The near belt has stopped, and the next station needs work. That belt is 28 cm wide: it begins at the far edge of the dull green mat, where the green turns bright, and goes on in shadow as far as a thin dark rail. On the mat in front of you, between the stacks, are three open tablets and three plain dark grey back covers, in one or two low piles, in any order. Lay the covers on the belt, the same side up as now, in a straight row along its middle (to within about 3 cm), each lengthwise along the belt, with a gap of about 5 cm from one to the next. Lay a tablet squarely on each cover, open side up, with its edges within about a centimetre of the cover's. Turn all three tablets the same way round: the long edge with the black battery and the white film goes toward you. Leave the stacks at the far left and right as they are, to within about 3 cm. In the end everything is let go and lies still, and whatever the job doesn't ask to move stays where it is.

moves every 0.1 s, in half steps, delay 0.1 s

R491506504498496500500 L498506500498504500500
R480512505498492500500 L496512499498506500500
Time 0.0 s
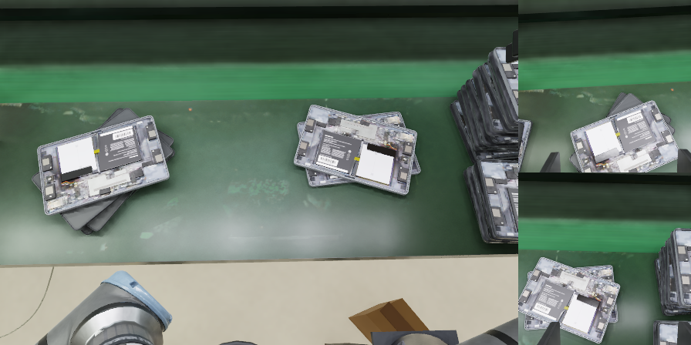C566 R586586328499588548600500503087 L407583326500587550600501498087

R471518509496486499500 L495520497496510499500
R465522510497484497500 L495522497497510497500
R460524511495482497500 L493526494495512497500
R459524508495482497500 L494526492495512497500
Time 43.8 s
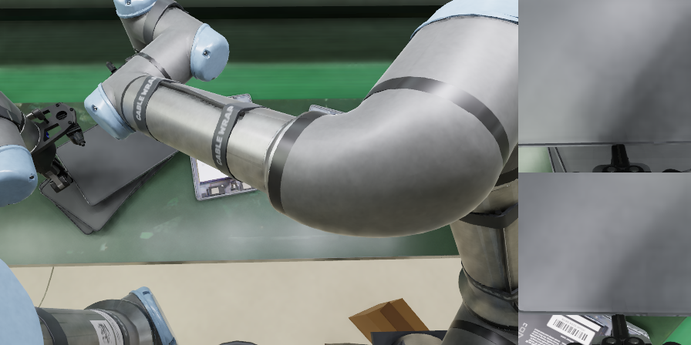C566 R456677368501600500438501579000 L401677325500600500562500422000

R537494524500508500500 L530498547500510500500
R537494524500508500500 L530498545502510500500
R537494524500508502500 L530498545502510499500
R537494524500508502500 L530498547502508499500
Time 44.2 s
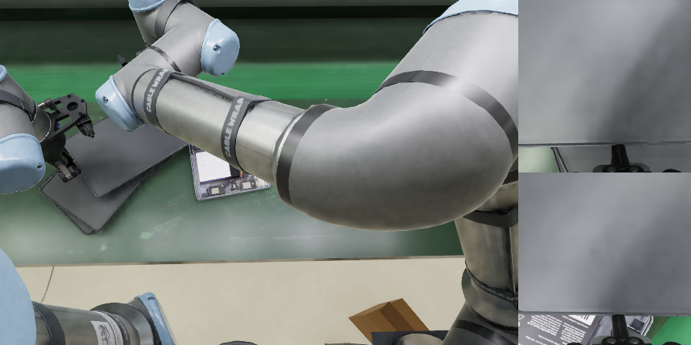C566 R461677372501600500442501581000 L405677330500600499559500419000

R537494524500508502500 L530498547502508499500
R537494524500510502500 L530498547500508498500
R537494524500510502500 L530498547500510500500
R535494523500510502500 L530498547500510500500
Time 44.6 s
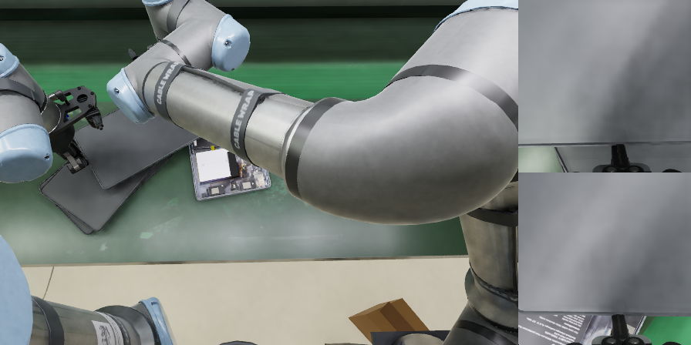C566 R466677374501600500445501583000 L408677336500600500556500417000

R535494523500508502500 L530498545500510500500
R535494523501508502500 L530498545500510500500
R535494523501508502500 L530498545500508500500
R535494523501508502500 L530498545500508498500
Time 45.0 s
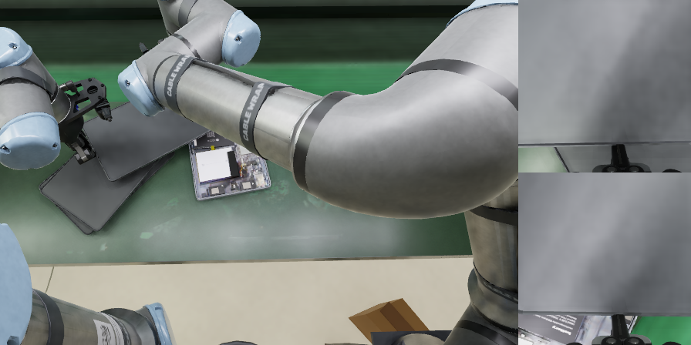C566 R470677377501600500447501585000 L410677340500600499553500415000

R535494523500508500500 L530498545502508499500
R535494523500508500500 L530498545502510499500
R535494523500510500500 L532498545502510499500
R535494523500510500500 L531498547500510498500
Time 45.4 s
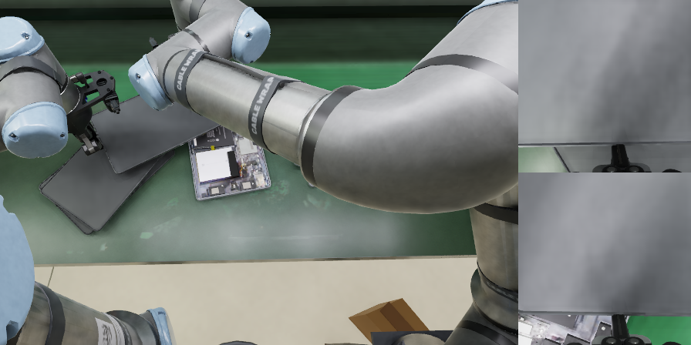C566 R475677380501600500451501587000 L414677345500600500549500413000

R535494525500510502500 L531498547500510500500
R535494525500508502500 L532498545500510500500
R535494525501508502500 L532498545500508500500
R533494523500508502500 L530498545500508500500
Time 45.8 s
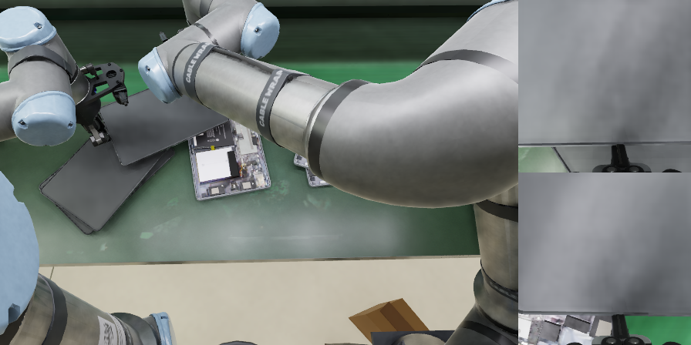C566 R479677383501600500454501589000 L417677350500600500546500411000

R533494523501508502500 L530498545500508498500
R533494523500508502500 L532500545500508498500
R533494523500508502500 L532500545500510498500
R533494523500510500500 L532500543500510498500
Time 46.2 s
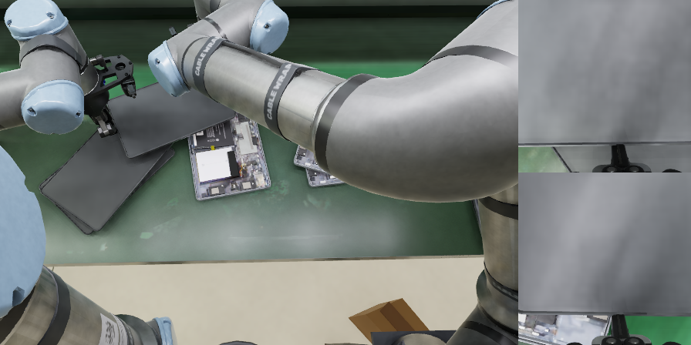C566 R483677385501600500457501590000 L420677355500600499543500410000

R533494523500510500500 L532498543500510498500
R533494523500510500500 L532498543502510500500
R533496523500508500500 L532498543502510500500
R533498523500508502500 L534498546502508500500
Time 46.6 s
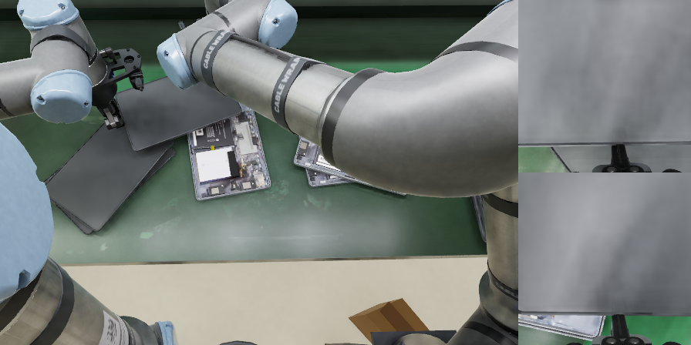C566 R487676388501600500461501592000 L423677360500600500540500408000

R533498523500508502500 L532498545500508500500
R532498522501508502500 L532498545500508498500
R532498522501508502500 L532498543500508498500
R532496522501508502500 L532498543500510498500
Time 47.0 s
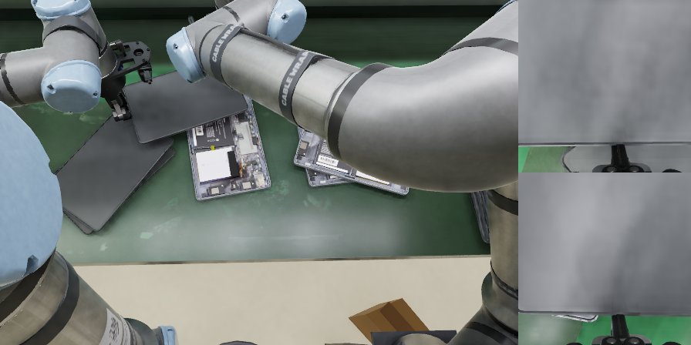C566 R492676391501600500464500593000 L427677365499600500537500407000

R532498522500508500500 L534500544500510498500
R533498523500508500500 L534500544500510498500
R532498522500508500500 L534500544500510498500
R532498522500508500500 L534498544500510498500
